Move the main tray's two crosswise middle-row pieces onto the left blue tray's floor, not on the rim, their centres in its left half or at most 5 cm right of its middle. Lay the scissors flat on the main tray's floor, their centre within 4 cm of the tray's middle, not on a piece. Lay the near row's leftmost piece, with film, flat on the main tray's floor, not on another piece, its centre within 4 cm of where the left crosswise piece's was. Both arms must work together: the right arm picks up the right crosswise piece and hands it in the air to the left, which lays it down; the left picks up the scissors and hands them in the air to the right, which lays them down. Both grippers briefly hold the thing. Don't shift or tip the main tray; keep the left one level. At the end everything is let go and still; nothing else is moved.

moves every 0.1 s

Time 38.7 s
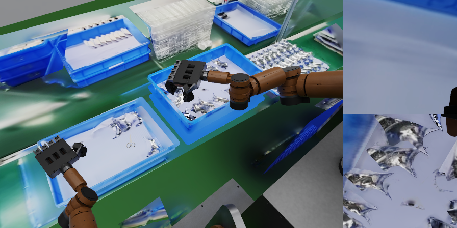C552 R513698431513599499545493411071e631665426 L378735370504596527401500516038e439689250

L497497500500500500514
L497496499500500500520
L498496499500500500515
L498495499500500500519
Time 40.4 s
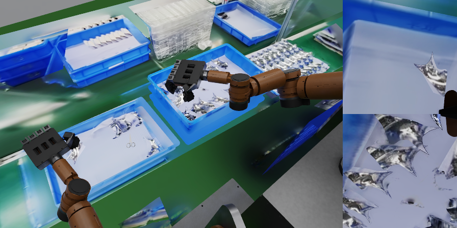C552 R513698431514599500546494411071e631668423 L376714370504596527401500516081e448692250

R500501498e501522473
Re501522470
R501503500e500522465
R502505501e499523460
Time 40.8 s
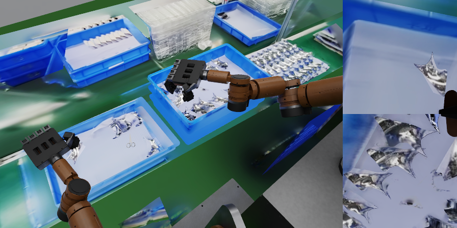C552 R512697430513599500546494411071e631674415 L376714370504596527401500516081e448692250

R503506501e498522456
R504506502
R504507502
R503506503
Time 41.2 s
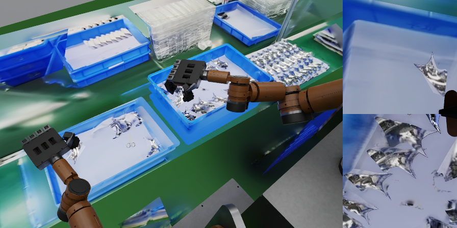C552 R512698430513599499546493411071e630678407 L376714370504596527401500516081e448692250

R502504502
R502502502
R501501501
hold
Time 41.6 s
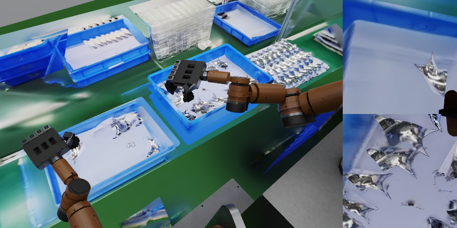C552 R513698430513599499546493411071e630679404 L376714370504596527401500516081e448692250

hold
hold
hold
hold
R500507500
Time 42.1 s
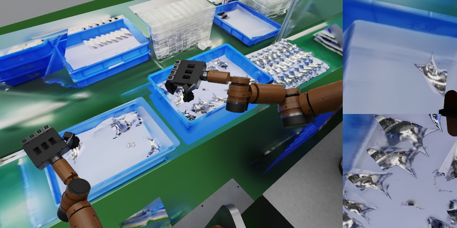C552 R513699431513599499546493411071e630679404 L376714370504596527401500516081e448692250

R499514500501500501500
R500516500
R501515500e507498512
R500512501e505496516
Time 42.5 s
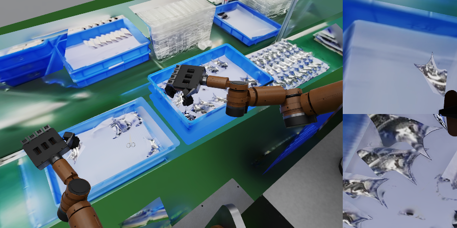C552 R512705430512599499545494411071e632680405 L376714370504596527401500516081e448692250

R501509504
R500508502
R500507502
R500506502e502497509
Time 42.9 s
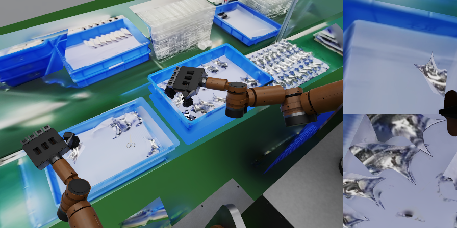C552 R512708431512599500546494411071e633679407 L376714370504596527401500516081e448692250

R500505502e502496511
R501502502
hold
hold
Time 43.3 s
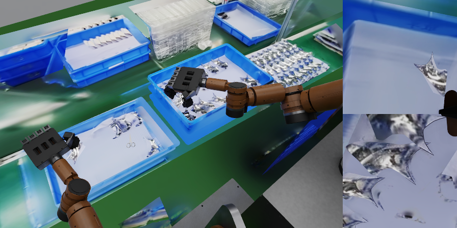C552 R513709432512599500546494411071e634679409 L376714370504596527401500516081e448692250

hold
hold
R500501500500500500492
R499502500500500500492
R500502499500500500491
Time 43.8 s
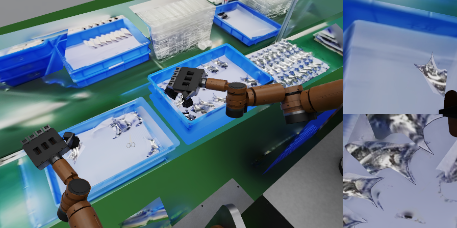C552 R513709432513599500545494411058e634678409 L376714370504596527401500516081e448692250

R500502499500500500492
R500502499499500500489e501497507
R501502499500500500492e502496509
R502503500501500500489
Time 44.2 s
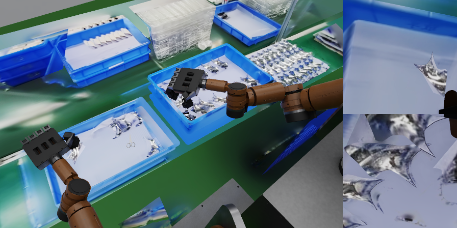C552 R513710431512599500545494411041e634678411 L376714370504596527401500516081e448692250

R502503499500500500494
R502502499500500500490
R502502500500500500495
R501502500
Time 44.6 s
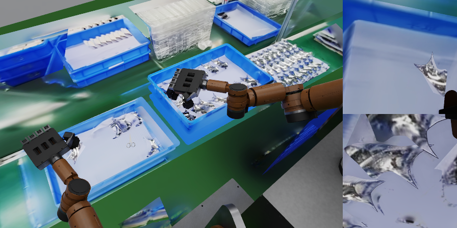C552 R513710430512599500546494411029e635678411 L376714370504596527401500516081e448692250

R501500500
hold
hold
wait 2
R500498501
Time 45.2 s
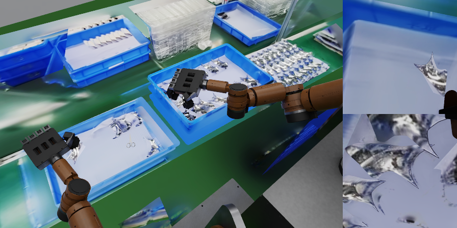C552 R513710430512599500546494411029e635678411 L376714370504596527401500516081e448692250

R500496501
R501494502
R501492501
R500495501
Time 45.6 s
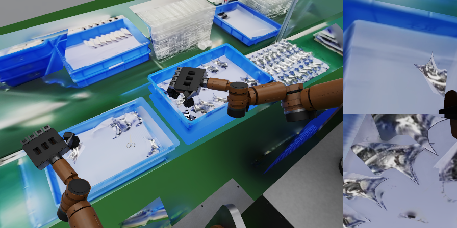C552 R514708431512599500546494411029e635678412 L376714370504596527401500516081e448692250

hold
hold
hold
R500492501
R501485502
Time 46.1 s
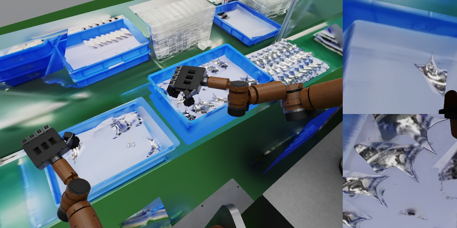C552 R514706431513599500546494411029e634677412 L376714370504596527401500516081e448692250

R507483505500506500500
R512483509500512500500
R517487511500519500500
R521492514500524500500
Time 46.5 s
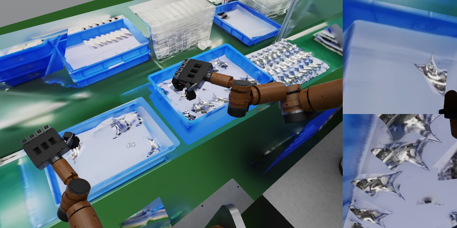C552 R520700436513599498528494404028e632677409 L376714370504596527401500516081e448692250

R522496514500524501500e485495491
R521497514500524501500e484492495
R522498516501525499500
R521499514500524500500
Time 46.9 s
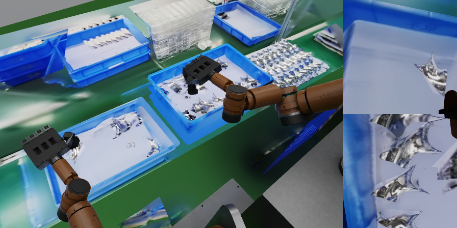C552 R531699443510599493485494401029e623674404 L376714370504596527401500516081e448692250

R522501515500524500500
R523502515500524500500e479485496
R519506513500521500500e482485499
R515509512501518500500
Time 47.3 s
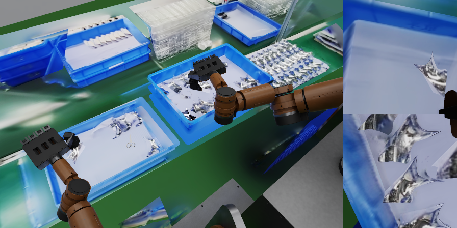C552 R540702450506599489452494413029e616670402 L376714370504596527401500516081e448692250

R508514506501509500500
R502516501
R501516500e501499504
R500514500e500497506
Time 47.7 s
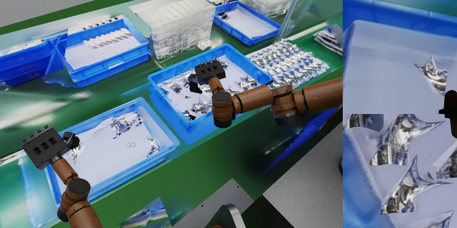C552 R542708450506599489448494415028e615669401 L376714370504596527401500516081e448692250

R500508501
R500505500
R500503500
hold
